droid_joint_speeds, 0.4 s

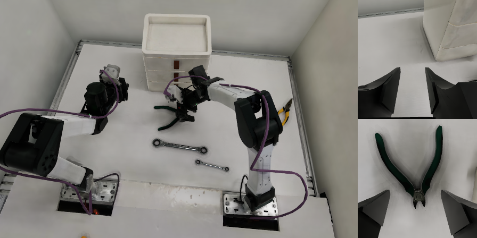R joints 27 120 83 -31 -36 -63, 360 -12 53, -4 66 -75, 99 15 8, 88. L joints -9 85 28 46 -1 0, 408 240 151, 97 -14 -21, -15 -99 0, 41. Camera -123 -25 896, 46 2 -89, 8 -100 2

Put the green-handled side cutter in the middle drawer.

[0.01, 0.07, -0.04, 0.12, 0.00, 0.01, 0.02, 0.00, 0.00, 0.00, 0.00, 0.00, 0.00, 0.54]
